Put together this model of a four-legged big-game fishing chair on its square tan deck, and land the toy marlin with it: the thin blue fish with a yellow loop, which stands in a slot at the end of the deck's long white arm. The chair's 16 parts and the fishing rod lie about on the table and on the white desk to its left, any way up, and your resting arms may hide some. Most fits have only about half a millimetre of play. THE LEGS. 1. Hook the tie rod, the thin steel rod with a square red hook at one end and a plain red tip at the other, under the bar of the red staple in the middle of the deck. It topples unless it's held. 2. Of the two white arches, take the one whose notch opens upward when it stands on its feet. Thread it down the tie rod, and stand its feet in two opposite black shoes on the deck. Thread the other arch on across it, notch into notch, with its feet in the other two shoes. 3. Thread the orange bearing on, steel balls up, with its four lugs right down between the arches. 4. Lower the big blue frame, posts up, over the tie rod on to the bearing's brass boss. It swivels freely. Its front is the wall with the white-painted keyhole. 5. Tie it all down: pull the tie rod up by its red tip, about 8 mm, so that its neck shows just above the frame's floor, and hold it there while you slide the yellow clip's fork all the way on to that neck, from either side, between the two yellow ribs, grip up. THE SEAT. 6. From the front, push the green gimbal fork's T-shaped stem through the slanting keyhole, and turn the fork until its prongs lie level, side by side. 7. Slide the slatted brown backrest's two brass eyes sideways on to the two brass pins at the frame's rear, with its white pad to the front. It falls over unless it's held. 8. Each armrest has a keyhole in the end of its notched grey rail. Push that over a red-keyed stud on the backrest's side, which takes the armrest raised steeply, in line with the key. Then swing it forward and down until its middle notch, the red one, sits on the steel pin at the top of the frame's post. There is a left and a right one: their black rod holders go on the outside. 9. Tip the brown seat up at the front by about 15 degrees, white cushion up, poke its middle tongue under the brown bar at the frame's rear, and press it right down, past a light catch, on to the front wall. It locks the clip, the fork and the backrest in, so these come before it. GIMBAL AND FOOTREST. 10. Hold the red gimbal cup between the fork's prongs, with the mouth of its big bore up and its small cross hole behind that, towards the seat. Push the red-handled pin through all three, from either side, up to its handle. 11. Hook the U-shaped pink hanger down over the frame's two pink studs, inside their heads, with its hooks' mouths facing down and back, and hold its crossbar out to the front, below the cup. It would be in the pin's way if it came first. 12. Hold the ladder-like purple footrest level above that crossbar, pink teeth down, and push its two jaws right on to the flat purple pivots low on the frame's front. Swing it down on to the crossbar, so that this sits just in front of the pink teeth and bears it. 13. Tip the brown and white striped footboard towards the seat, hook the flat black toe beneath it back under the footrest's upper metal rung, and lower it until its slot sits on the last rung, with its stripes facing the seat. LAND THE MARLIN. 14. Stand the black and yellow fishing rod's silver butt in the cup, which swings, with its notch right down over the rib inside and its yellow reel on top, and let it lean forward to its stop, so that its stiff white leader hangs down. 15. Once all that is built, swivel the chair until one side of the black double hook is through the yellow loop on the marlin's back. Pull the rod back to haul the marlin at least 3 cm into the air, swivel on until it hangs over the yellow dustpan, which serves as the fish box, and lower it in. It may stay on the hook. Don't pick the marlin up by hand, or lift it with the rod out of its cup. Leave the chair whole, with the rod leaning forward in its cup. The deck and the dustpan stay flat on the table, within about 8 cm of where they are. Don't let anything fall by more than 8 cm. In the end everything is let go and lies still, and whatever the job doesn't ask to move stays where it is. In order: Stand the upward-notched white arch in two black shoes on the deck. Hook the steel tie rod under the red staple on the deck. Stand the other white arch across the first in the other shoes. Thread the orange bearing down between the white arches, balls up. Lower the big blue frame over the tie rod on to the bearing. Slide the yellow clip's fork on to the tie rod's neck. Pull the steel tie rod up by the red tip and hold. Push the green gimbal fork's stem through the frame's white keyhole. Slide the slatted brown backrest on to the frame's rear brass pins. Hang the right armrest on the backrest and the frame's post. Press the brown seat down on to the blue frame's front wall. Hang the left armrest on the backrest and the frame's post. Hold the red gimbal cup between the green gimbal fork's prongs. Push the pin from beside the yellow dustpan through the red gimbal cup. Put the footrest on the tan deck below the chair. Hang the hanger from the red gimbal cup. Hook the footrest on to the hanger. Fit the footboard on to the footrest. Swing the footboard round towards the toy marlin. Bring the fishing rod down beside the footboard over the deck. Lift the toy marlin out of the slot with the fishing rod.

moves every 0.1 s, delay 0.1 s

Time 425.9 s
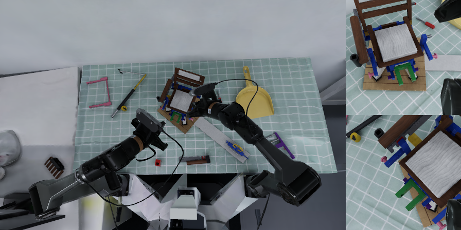C572 R510702324452576544584525549000 L481687301547567557575503434011

R532486497515492496500 L513528492495509512536
R531487495516493495500 L515533489494510513516
R533488494517493494500 L515537487493511515500
R526491496513494495500 L511530489494509512500
R521492496512495496500 L511532487493510513500
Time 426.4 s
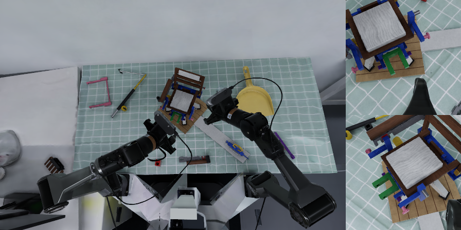C572 R523697321451569553580511560000 L487699299542578547565510425046

R518494496511496496500 L511535485493511513500
R514496497508497496500 L509529487494509511500
R509497500505498497500 L509531485494510512500
R504499502 L508536483493511513500
R502500502 L506530485494509511500
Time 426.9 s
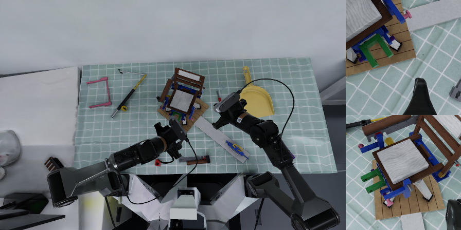C572 R528695320451565558577500564000 L492712294534587535551513415046

R502501501 L505532483493510512500
R502501501 L504536481492511513500
L502531483493510512500
L502533481493510512500
L501537479492511513500
